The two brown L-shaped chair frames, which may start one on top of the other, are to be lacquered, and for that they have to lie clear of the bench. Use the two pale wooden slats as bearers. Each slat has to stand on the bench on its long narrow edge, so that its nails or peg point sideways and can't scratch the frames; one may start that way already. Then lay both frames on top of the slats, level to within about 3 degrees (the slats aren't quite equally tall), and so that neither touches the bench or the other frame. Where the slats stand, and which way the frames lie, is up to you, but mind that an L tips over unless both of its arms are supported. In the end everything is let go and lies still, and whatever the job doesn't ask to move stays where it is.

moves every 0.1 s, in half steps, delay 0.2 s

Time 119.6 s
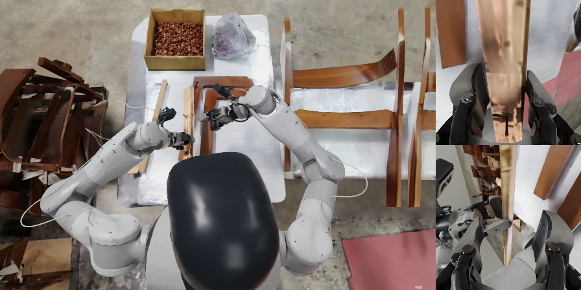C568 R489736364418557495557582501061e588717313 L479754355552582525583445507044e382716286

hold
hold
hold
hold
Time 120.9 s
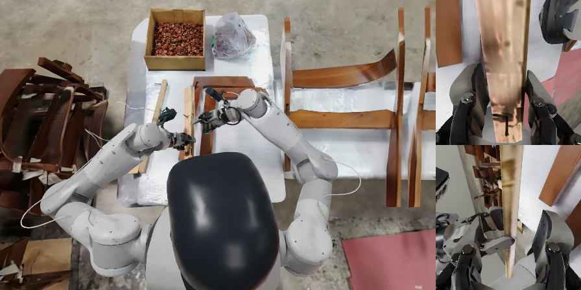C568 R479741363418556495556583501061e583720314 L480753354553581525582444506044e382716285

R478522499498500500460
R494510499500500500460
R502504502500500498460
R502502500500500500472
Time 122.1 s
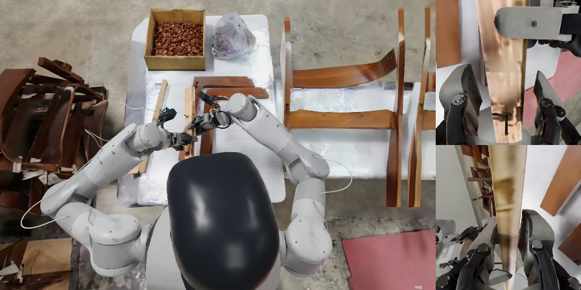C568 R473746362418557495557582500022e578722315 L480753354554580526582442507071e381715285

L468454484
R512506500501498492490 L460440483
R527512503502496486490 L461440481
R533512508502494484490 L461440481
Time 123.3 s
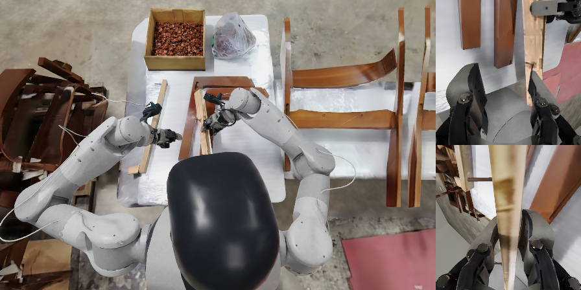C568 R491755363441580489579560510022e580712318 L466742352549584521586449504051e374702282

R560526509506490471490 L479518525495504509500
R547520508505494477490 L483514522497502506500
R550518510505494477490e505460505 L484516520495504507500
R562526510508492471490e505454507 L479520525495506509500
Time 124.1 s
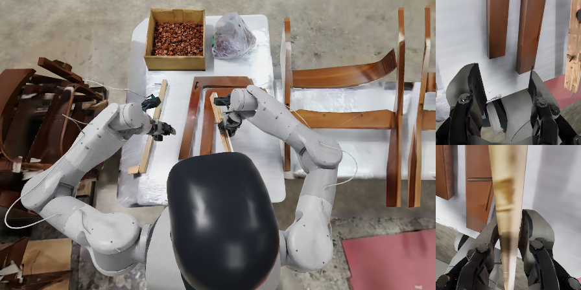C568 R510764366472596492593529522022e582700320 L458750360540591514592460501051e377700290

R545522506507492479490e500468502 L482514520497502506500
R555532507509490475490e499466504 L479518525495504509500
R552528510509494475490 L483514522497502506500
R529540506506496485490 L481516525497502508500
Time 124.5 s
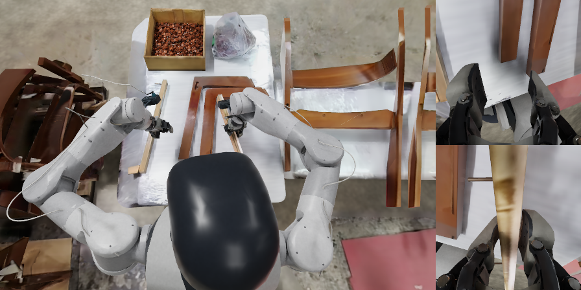C568 R521770367490599496595511529022e582697320 L453754364533594510594466499051e379698294

R517558504505496491490 L477520527497504510500e511476525
R512546498501498494490 L484514520497502506500e506472517
R504524498 L479514523497502508500
R499510504 L476520529497504510500
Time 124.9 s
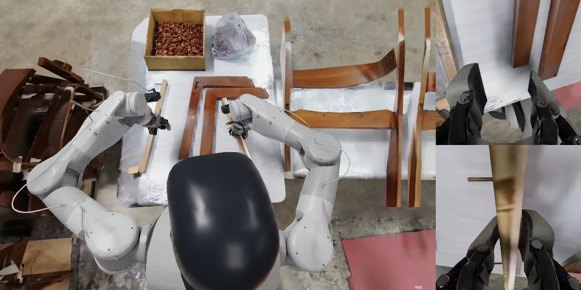C568 R525778367497600499595503531022e581697321 L450758367528596507596472497051e381696298

R501510504e492488503 L472524534495502511500
R500508502e492484503 L470524532495502511500
R505500505502500498529 L470524534496504513500e522474529
R503496506502500500529 L470524534496504513500e524470531
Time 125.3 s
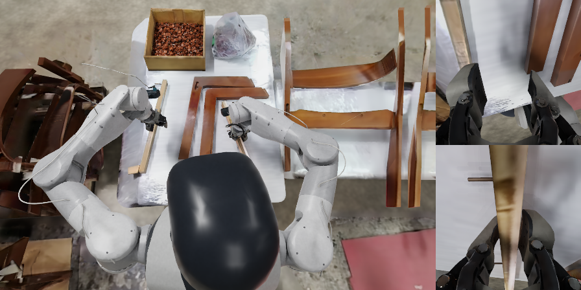C568 R525781367498600498595503531022e580697321 L443763373519598503598481494051e386694303

R501496506502500500524 L466522537498502512500
R501498504500500500506 L466524535498502512500
R502472504 L470524534496502513500
R500450502 L474520532497502510500
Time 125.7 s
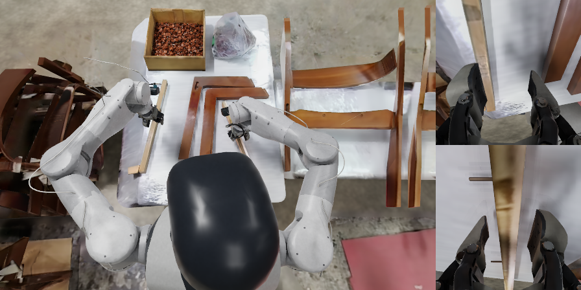C568 R525781367498600498595503531049e580696321 L438768379510599500599490491051e391692308

R501456504e502464500 L481512523e518476518
R500464502e502466500 L486506516501498504500e514472512
R504468503 L480504517501500508500
R500468502 L488504516
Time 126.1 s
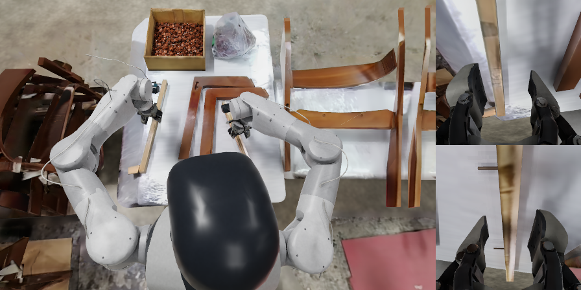C568 R525773367497600498595503531050e581691321 L433772383503600497599497489051e396690313

R500474500 L489504511500498502500
R500478500 L491502509
R500480502 L493502509500500500500e509478507
R502482502e496472499 L493502509e509476509
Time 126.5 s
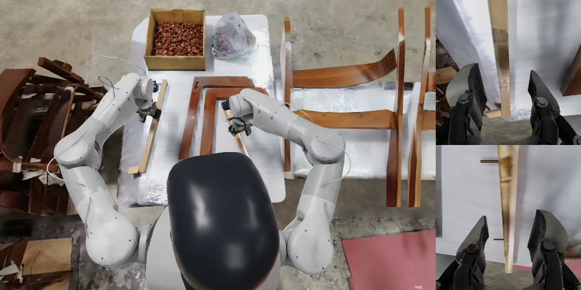C568 R525767367498600498595502531050e581687321 L431774385500600496599500488051e399689315

R500484500e496470499 L487500512
R504484503 L489500511502498502500
R502488502 L493498511
R500494500 L497498506
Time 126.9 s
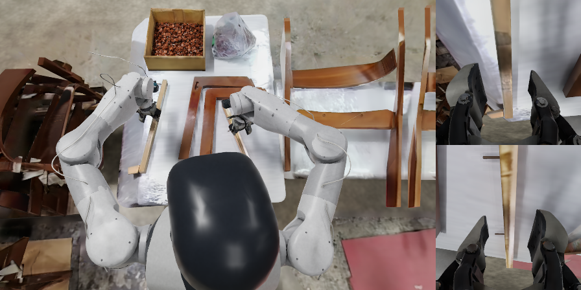C568 R525764367498600498595503531050e581683321 L430775385499600496599501487051e400687316

L497496504
L497496504e500488502
L497496504
L495496507
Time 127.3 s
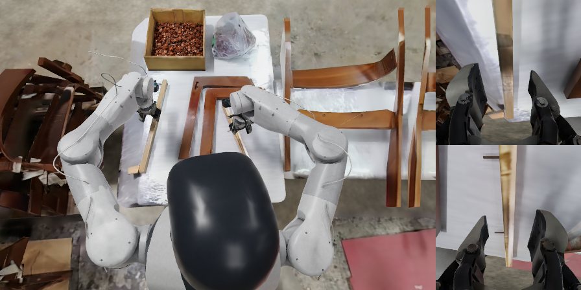C568 R525763368498600499595503531050e581682320 L430775386498600496599501488051e401687316

L499498504
hold
hold
hold
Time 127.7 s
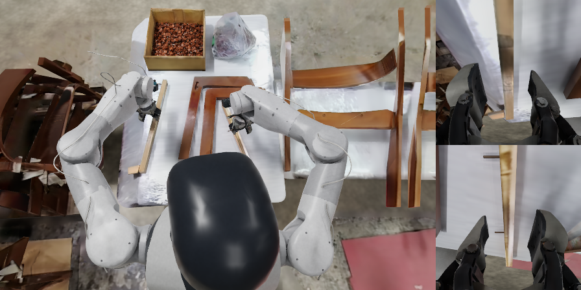C568 R525763367498600498595503531050e580682320 L430775386498600496599501488051e401686316

hold
hold
hold
R506492503 L500522500
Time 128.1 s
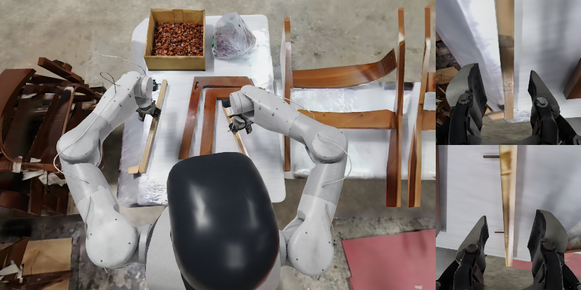C568 R525763367498600498595503531050e581682320 L430774387499600497599501488051e401686317

R513486504 L500546500
R517480508 L501568494
R521478507 L499576494
R515484508e503476494 L499558494
R517482508e501472494 L499536494
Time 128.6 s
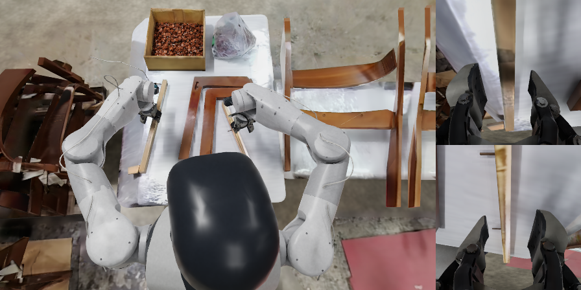C568 R528760368498600498595503532050e582680320 L430785388499600498599501488051e403690317

R524476511 L500524498
R524472511 L499516496498500500460
R526474511 L499508496498500500460
R526474511 L502480498498500500462
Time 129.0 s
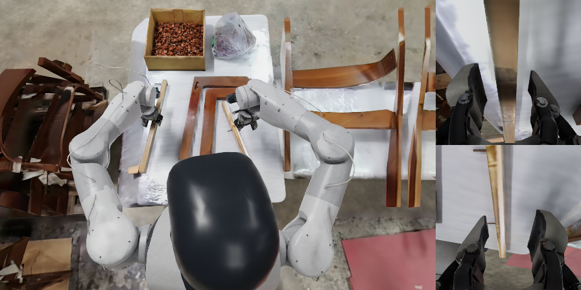C568 R531756369498600498595503532050e582676319 L430790387499600497599501488045e404693318

R524474511e503472492 L501460496498500500477
R515484510e497472494 L502464502502500500477
R513488510 L504468503502500500477
R509492505 L504470499e496472501
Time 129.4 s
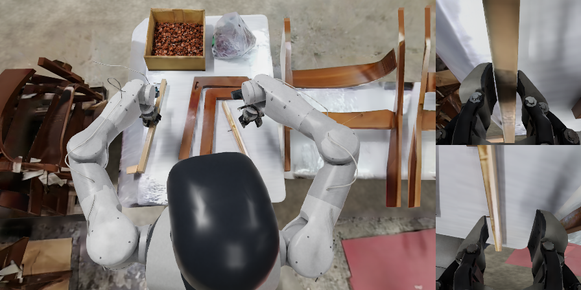C568 R535751370497600497595503531050e584673317 L429786386498600496599501488023e404691318

R509492505 L504468501e498470502
R509492505 L498474502
R509494505e495482495 L500480500
R506494503e493478495 L502482500
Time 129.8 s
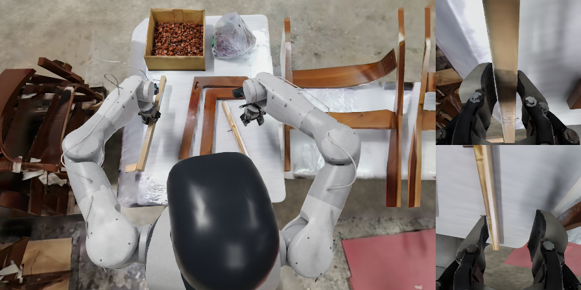C568 R536750371498600498595503532050e583670317 L429780387498600497599501488023e402687317

R509494505 L502482500
R507496505 L502482500
R504496503 L502484500
R502496504 L502490500
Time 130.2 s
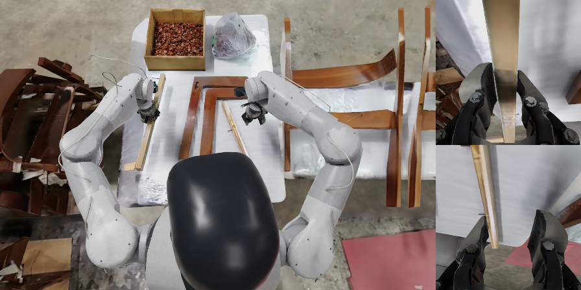C568 R537749371498600498595503531050e583668316 L429777387498600496599501488023e402685317

R502498504e496490499 L504494499e502488502
Re496492499 L504496499e502488502
R502500504
hold
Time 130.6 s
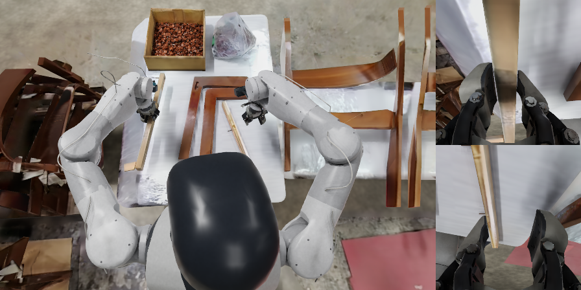C568 R537748371498600498595503531050e582667316 L429776387498600496599501489023e402684317

hold
hold
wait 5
L515504476500492500490
L528508452500482498490
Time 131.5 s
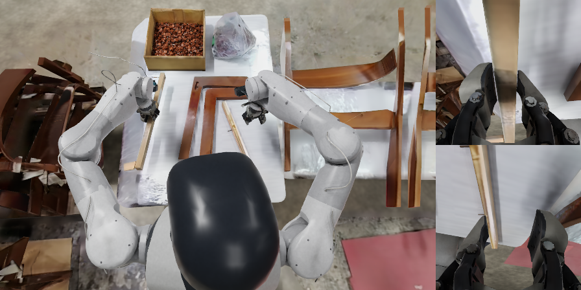C568 R537748372498600498595503531050e582667316 L430776387498600496599501489024e401683317

L539510439500480498490
L539510439500478498490
L539510439500480498490
L535516439500480498490
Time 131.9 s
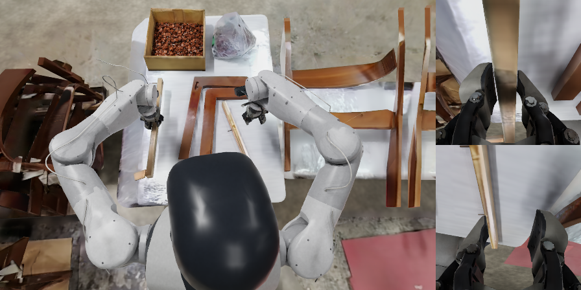C568 R537748372498600498595503531050e582667316 L435777378499600497600501502024e397683314

L536524437500480498490
L530522450500484498490
L518540467498492498490
L508558483500494500490
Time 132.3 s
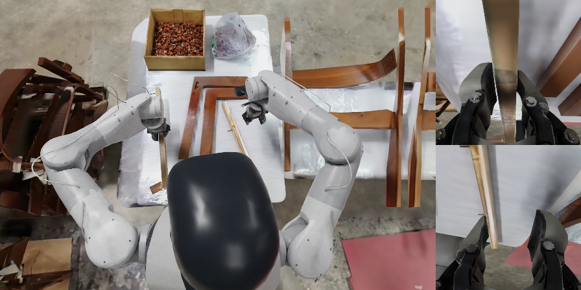C568 R537748372498600498595503531050e582667316 L444780366501600497598500519024e392685310

L502548486
L499526492
L498512500
L498510500
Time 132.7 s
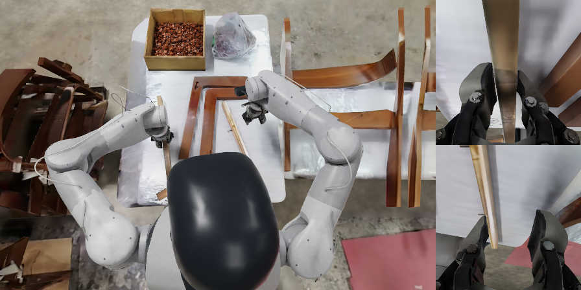C568 R537748372498600498595503531050e582667316 L445788364501600497598499521024e392689310

L498506498498500500528
L498504500498500500528e505488505
L498502498500498500523e502486504
L492502501500500502506
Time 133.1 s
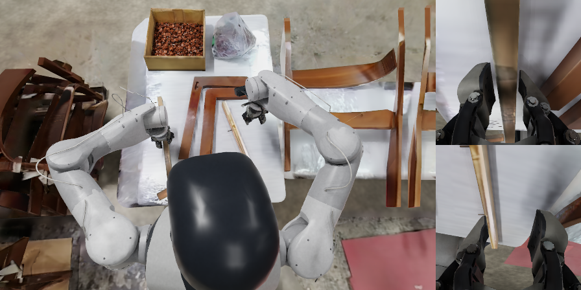C568 R537748372498600498595503531050e582667316 L446789364502600497598499521045e392689310

L494474497
L498444498
L516418518506502501525
L534412530512504502525
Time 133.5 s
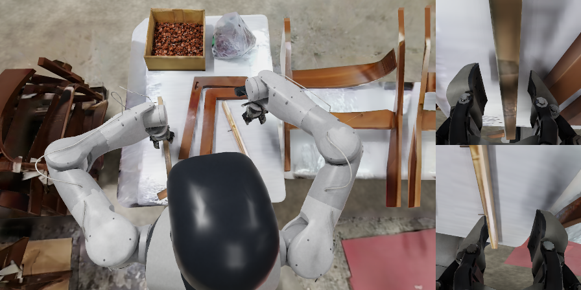C568 R537748372498600498595503531050e582667316 L445784363501600496598500521050e393686311

L551446540516508502515
L558484547516510502500
L556504545514508502500
L534504528510504501500
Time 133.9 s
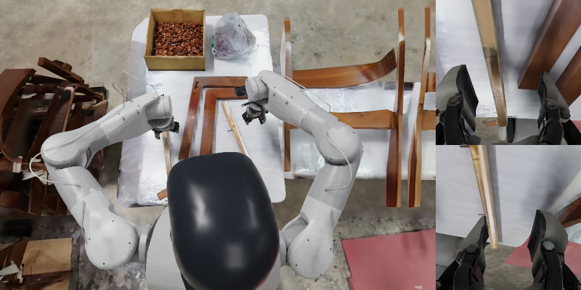C568 R537748372498600498595503531050e582667316 L452773370500600505599499517075e395681313

L534504526510504501500
L545506539514506502500e543496525
L558508543514508502500e554498527
L530506528509504505500
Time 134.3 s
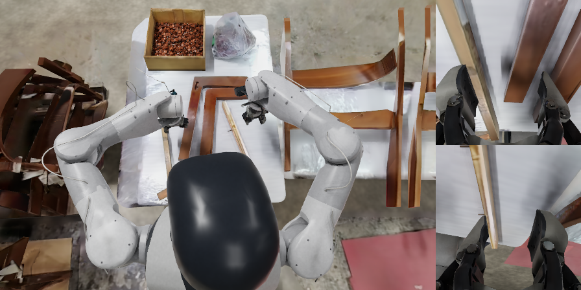C568 R537748372498600498595503531050e582667316 L463773379500599516599498512075e402683317

L532504530510504503500
L544508541514506502500
L556510543516508502500
L534506528510506501500
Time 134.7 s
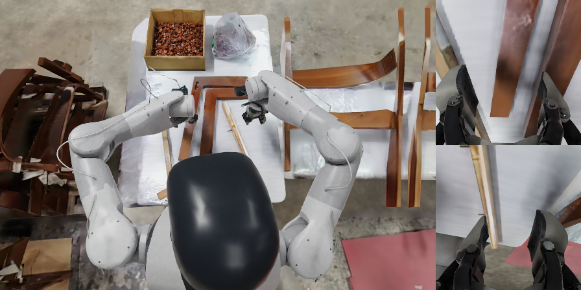C568 R537748372498600498595503531050e582667316 L470774386498597523600500508075e410683321

L534506528510506501500
L544506543514506500500
L555508539514508500500e552504513
L534504528510504501500e537496509
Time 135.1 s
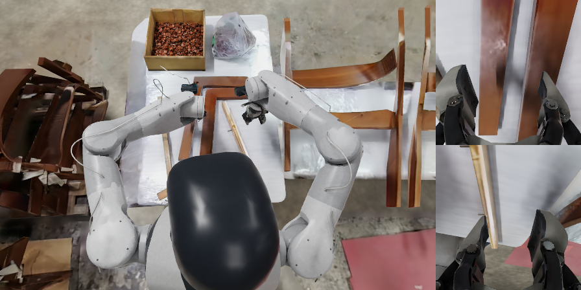C568 R537748372498600498595503531050e582667316 L481775395500594534600500502075e418686324

L523504525508504501500
L522500529510504501500
L523502525510502501500
L518506518506502501500
